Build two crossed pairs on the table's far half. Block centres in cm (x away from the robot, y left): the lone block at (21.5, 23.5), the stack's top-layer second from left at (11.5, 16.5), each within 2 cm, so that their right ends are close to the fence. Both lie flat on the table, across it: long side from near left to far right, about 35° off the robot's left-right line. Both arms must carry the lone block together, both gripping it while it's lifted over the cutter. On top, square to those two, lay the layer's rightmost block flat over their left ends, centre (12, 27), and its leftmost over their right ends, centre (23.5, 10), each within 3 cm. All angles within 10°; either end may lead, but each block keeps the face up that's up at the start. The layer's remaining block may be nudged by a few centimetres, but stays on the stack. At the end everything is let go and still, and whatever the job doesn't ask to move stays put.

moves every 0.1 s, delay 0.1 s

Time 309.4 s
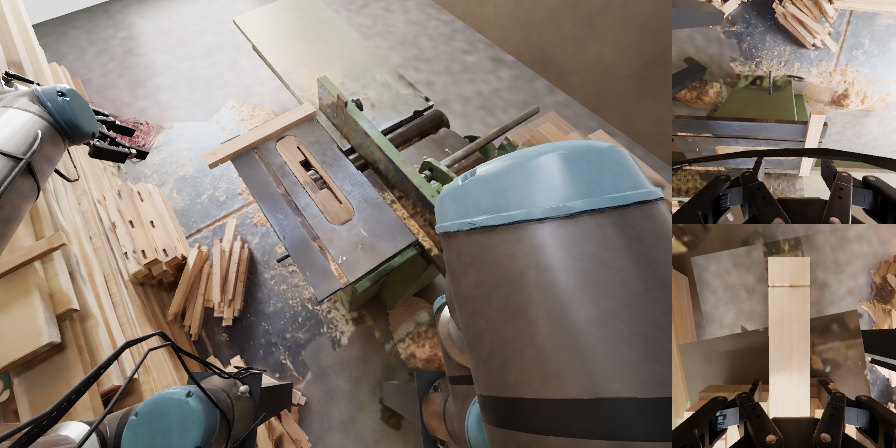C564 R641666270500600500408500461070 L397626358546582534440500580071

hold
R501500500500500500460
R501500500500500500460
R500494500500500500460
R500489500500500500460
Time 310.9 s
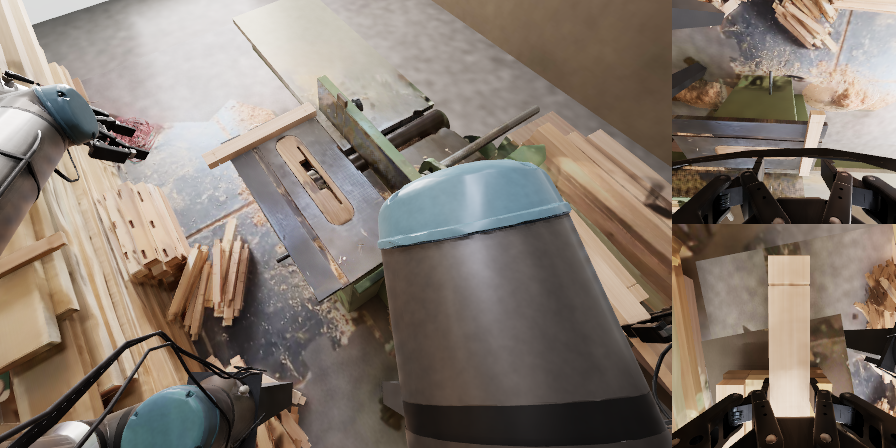C564 R641649270499600500408500461048 L397626358546582534440500580071

R501497500
hold
hold
hold
hold
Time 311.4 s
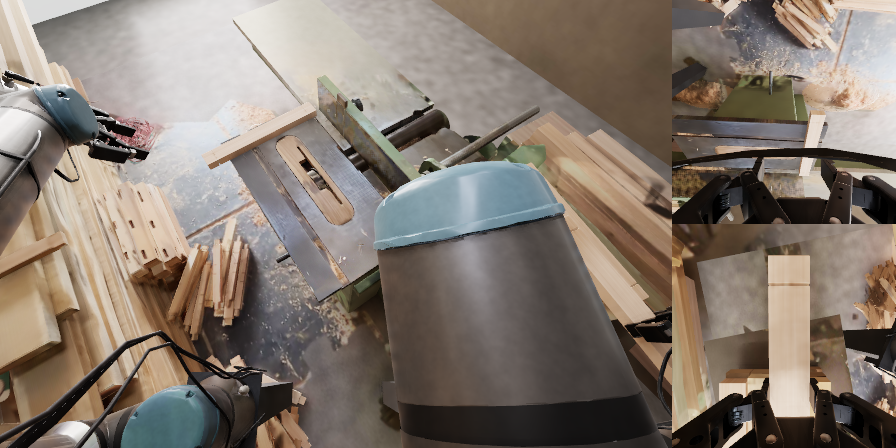C564 R641647270500600500408500461048 L397626358546582534440500580071

hold
hold
R499502500
hold
hold
hold
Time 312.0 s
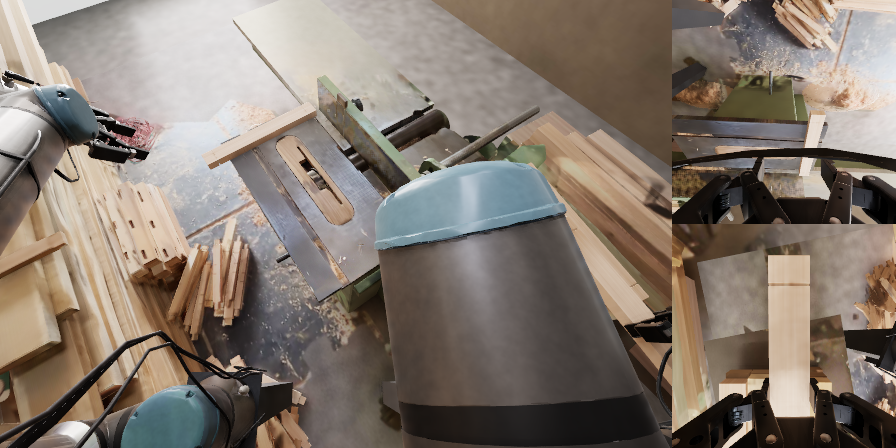C564 R641648270500600500408500461048 L397626358546582534440500580071

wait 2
R495498505500502500490
R489497511
R474495526500506500490
R460492541500509500490
R444490557500512500490
R431488568500515500490
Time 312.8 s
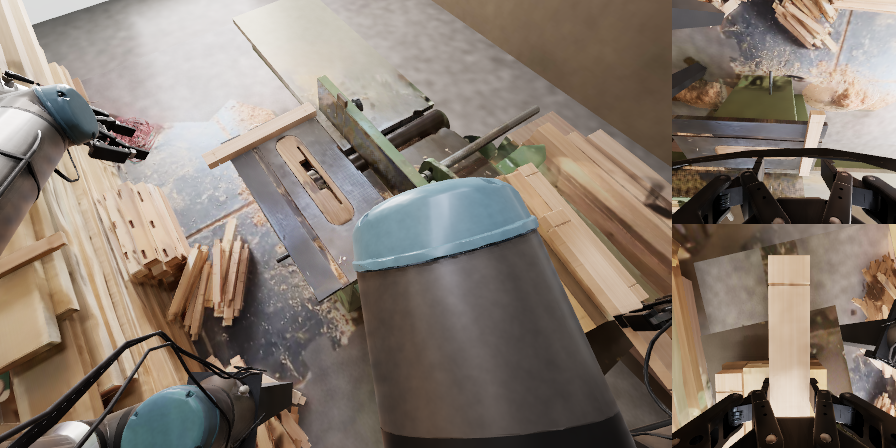C564 R636647276500600500406500465048 L397626358546582534440500580071

R421488574500516500490
R415487577500518500490
R411487577500518500490
R408487576500519499490
R405489574500519500490
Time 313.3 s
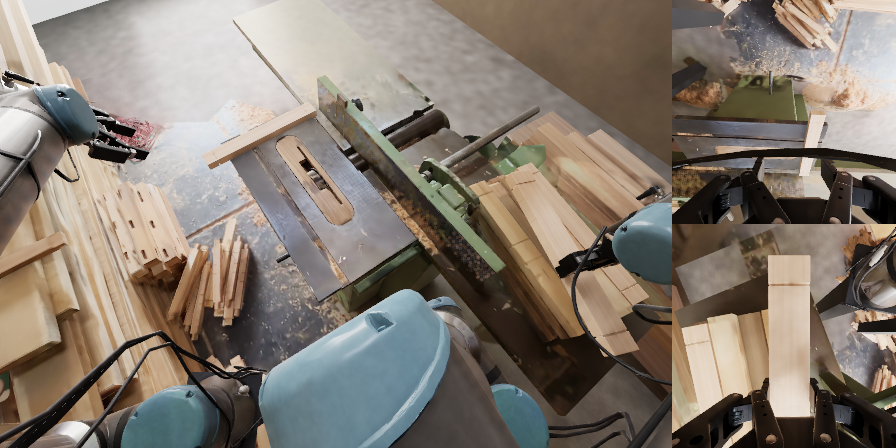C564 R610643300499600500401500483048 L397626358546582534440500580071

R403490572500520500490
R401491569500520500490
R399492567500521500490
R397494564500521499490
R395495562500521499490
